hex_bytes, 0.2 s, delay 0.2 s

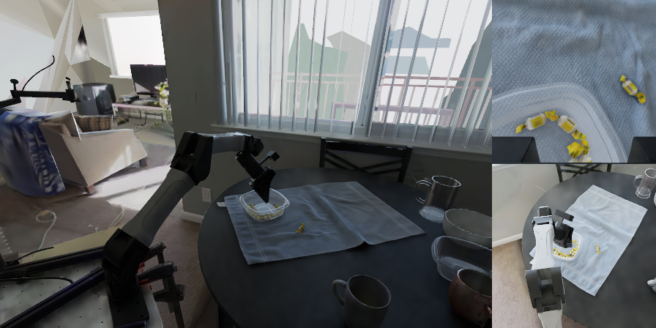R 73 511 832, 65 74 -18, 10 -31 -94, 22. Camera 587, 0 40 92, 100 0 0

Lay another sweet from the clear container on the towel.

7DC7F78228027EA7F4B54
